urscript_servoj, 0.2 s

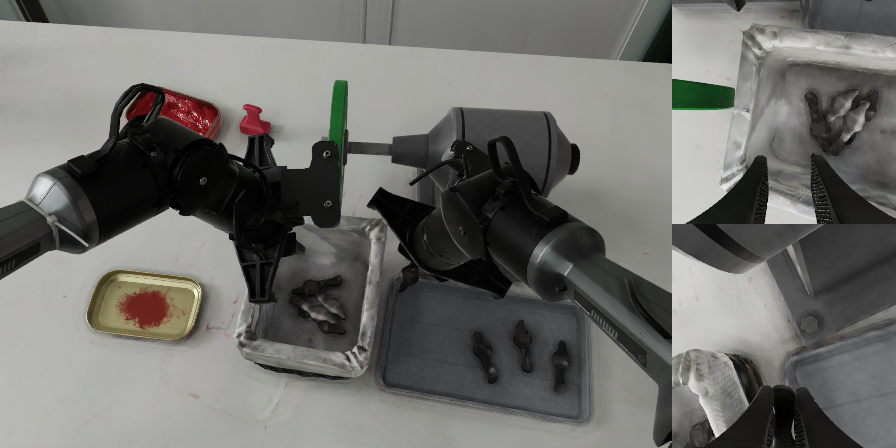R joints 31 103 -69 -2 41 60, 358 -97 102, 32 15 -93, -43 -86 -29, 11. L joints -36 98 -73 -9 44 54, 339 44 151, 30 -31 -90, -95 -14 -27, 23. Camera 1 -38 724, 53 6 -85, 10 -99 0
servoj([0.5386, 1.7901, -1.2077, -0.0400, 0.7087, 1.0501]) # right
rq_move(226) # right
servoj([-0.6268, 1.7183, -1.2796, -0.1607, 0.7666, 0.9348]) # left
rq_move(195) # left

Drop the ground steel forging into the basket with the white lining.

servoj([0.5460, 1.7879, -1.2873, 0.0306, 0.7777, 1.2221]) # right
rq_move(255) # right
servoj([-0.6060, 1.7027, -1.3034, -0.2165, 0.7944, 0.9943]) # left
